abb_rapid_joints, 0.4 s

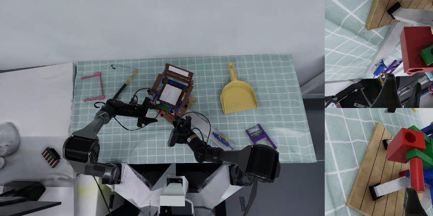R joints 69 90 -26 53 -42 -82, 232 -14 122, 74 48 -48, 64 -27 72, 26. L joints -9 95 -45 -71 58 -16, 262 79 129, 3 -80 -60, 79 -34 50, 54. Camera 0 -11 1062, 30 6 -95, 1 -100 -6
T_ROB_R: MoveAbsJ [69.4,90.1,-26.1,53.1,-42.3,-81.9], vmax, fine, tool0;
T_ROB_R: g_MoveTo 25.6;
T_ROB_L: MoveAbsJ [-9.0,95.0,-45.1,-70.7,57.7,-15.5], vmax, fine, tool0;
T_ROB_L: g_MoveTo 54.4;

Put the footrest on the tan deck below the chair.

T_ROB_R: MoveAbsJ [69.8,88.8,-25.4,54.1,-42.1,-82.3], vmax, fine, tool0;
T_ROB_R: g_MoveTo 26.4;
T_ROB_L: MoveAbsJ [-6.1,93.0,-45.6,-67.8,60.1,-17.8], vmax, fine, tool0;
T_ROB_L: g_MoveTo 54.3;
